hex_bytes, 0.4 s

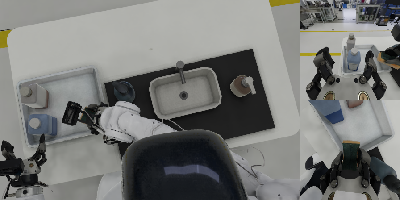R -193 1233 129, -50 85 14, 28 0 96, 45. L -383 1143 56, -17 7 98, 99 0 17, 100. Camera 1348, 0 99 15, 100 0 0

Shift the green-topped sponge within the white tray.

9318819EB8118017E7FFF80080080080080080027C
